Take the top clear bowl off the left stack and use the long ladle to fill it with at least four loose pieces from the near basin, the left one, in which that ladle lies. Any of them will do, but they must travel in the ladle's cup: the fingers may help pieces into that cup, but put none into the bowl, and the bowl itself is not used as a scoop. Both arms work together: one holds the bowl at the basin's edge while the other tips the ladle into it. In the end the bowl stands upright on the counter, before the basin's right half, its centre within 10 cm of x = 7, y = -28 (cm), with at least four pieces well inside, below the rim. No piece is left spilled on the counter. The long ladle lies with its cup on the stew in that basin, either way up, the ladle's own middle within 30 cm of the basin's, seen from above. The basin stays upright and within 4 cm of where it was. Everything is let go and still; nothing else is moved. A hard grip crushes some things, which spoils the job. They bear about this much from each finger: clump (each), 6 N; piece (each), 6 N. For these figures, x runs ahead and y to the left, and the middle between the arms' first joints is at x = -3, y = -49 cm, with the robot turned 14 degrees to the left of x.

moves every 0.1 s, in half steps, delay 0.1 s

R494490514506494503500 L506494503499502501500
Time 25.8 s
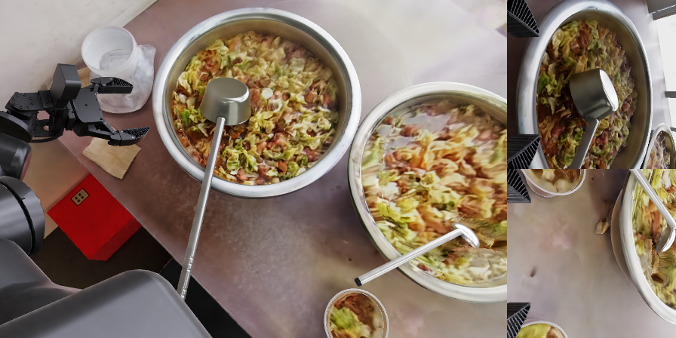C574 R599690190519583553594501465106e508637132 L440687339574558533541501409105e381629235

R485480528511488503500 L508490506
R479466545518482505500 L518480511500504506489
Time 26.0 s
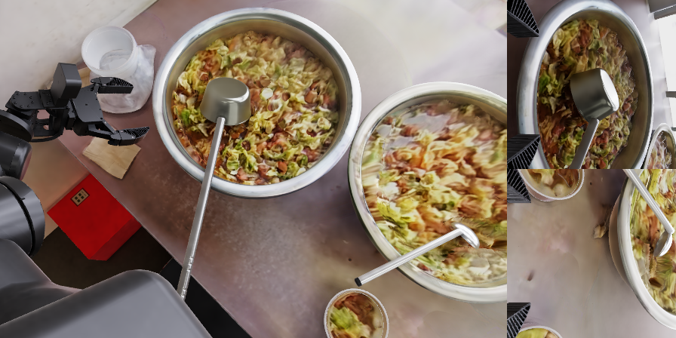C574 R598689192516582556595504468106e509637132 L440687339574559533540500408105e380629235

R470458556524480508500e515492486 L521476513500506508489e472482532
R462450568531474510493e519494488 L529468519500508508479e470480544
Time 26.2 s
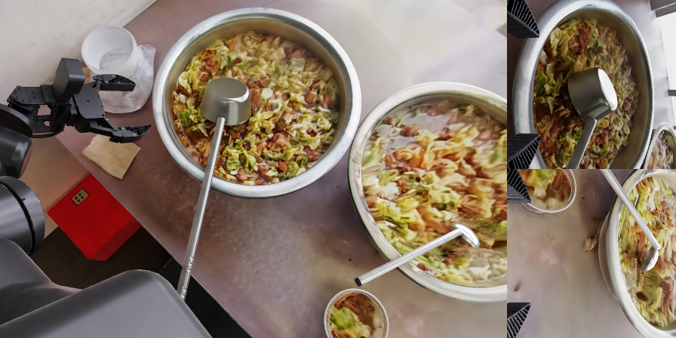C574 R595686196511579560596507473106e509637132 L441686340574560532540500408104e380629237

R455448572534472510493 L532472514498508510483
R448448579536472513491 L539470518498508510478
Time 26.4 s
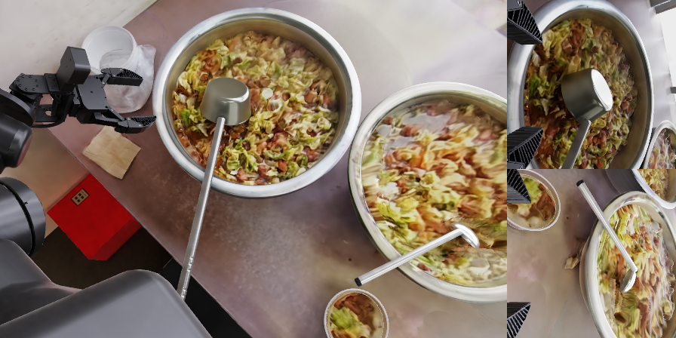C574 R591681203503572570598513483106e511636131 L444683342572562530537501407094e377627241

R442446584539472516493 L543466523498510510485
R435452585539476518493e512510513 L546468526498510510480
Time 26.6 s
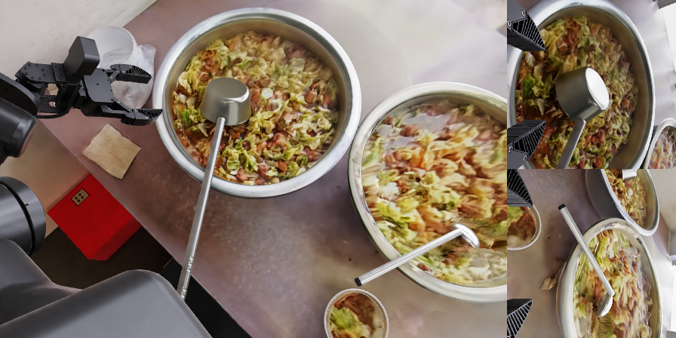C574 R584674213489559580598520498100e512637133 L448679344570566527534502406078e375626247

R432456585537478520495e508508512 L550470524498510510486
R425464578533480521493 L551470526498510510480
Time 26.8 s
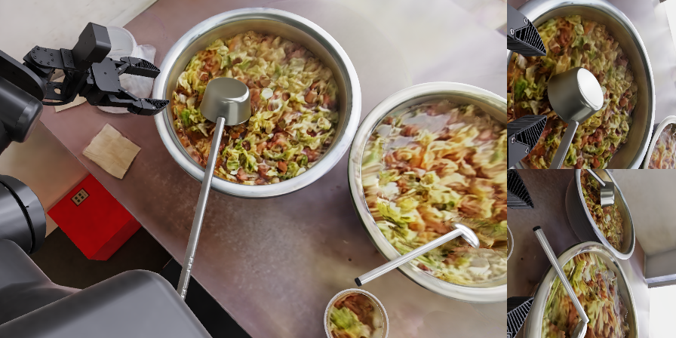C574 R579670220481549585597525507097e513638134 L451677346569568525532502405070e375626253

R422466578535482522495 L553470527498508510485
R418470579533486527493 L553474527498508510479
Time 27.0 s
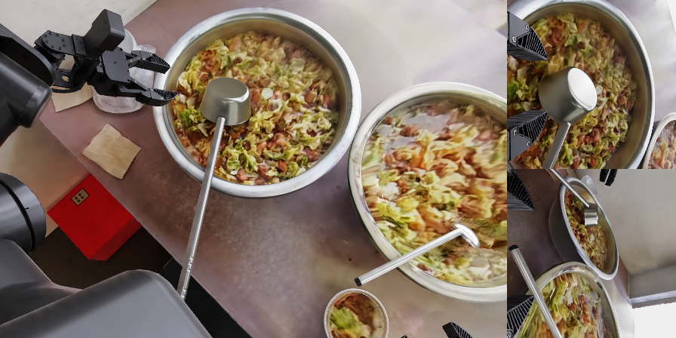C574 R570665230469534589593532520093e512640137 L457674349566572521528502404057e375625262

R417474578532486528495e491508514 L553476527498510510485
R414480575527488529493e491502505 L553478530498510510479
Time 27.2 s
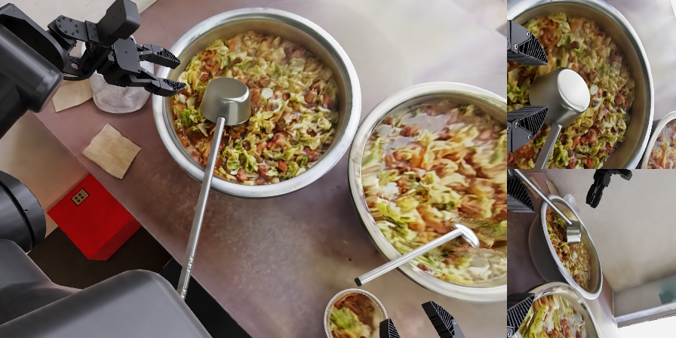C574 R564663235464524590590536526091e511642140 L460672351565574519527502404049e376625269

R410492567521490532495 L553480530498508510485
R406494566520494533493 L556482530498508510482
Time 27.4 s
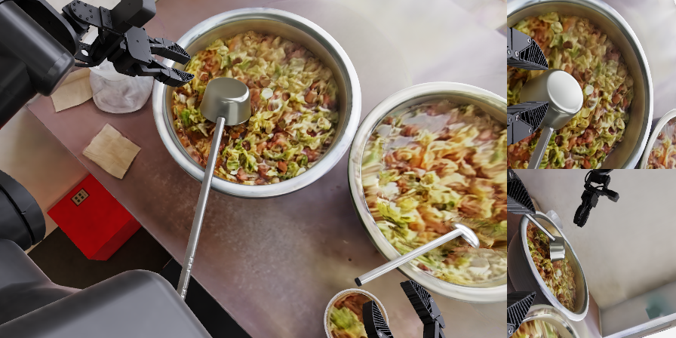C574 R553660245458507590583543535087e509642141 L466670355562577516523502403034e379623280

R407496567517496533495e470504517 L556484530498508510488
R407502565513496534493e476500506 L554486532498508510490
